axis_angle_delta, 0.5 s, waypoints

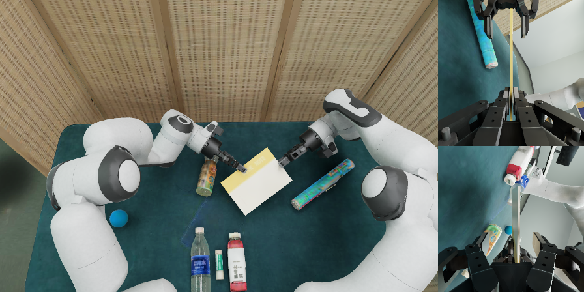R 501 -167 145, -57 77 -29, -43 2 90, 59. L 475 -24 140, -48 -85 -23, -45 2 89, 5. Camera 38 29 1158, 46 3 -89, 5 -100 -1

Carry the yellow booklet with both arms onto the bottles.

right position: 0.2 2.0 0.6; rotation: 0.55 -0.59 -0.59 1.7; gripper: 5.1
left position: 0.1 0.2 -0.1; rotation: 0.71 0.44 0.55 0.4; gripper: 0.0
